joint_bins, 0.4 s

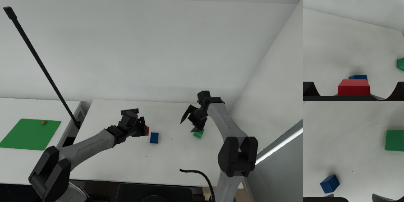R joints 5 111 102 -64 -13 37, 393 -199 154, 25 26 -93, -45 -82 -35, 74. L joints -33 90 61 -9 -5 -33, 356 54 137, 70 -36 -62, -13 -91 38, 46. Camera -85 -8 853, 69 2 -72, 5 -100 2

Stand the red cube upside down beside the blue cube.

127 108 78 179 171 113 253 119 160 162 87 109 128 10
